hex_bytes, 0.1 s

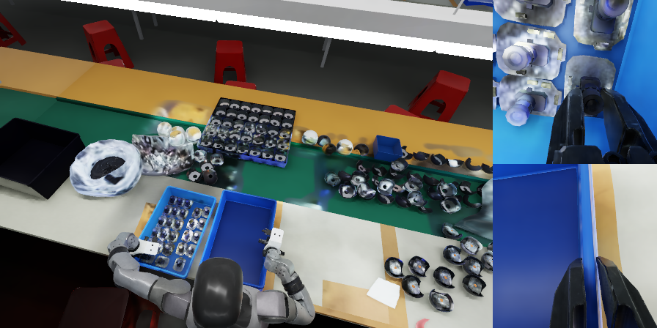R 135 1030 412, 6 65 76, 97 15 -21, 11. L -385 1085 353, 18 98 -3, -13 -1 -99, 15. Camera 1120, 3 79 62, 100 -3 0

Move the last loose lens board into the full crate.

7FA7FF807800800800FFF7F77FD7F98057FA7FDFFF
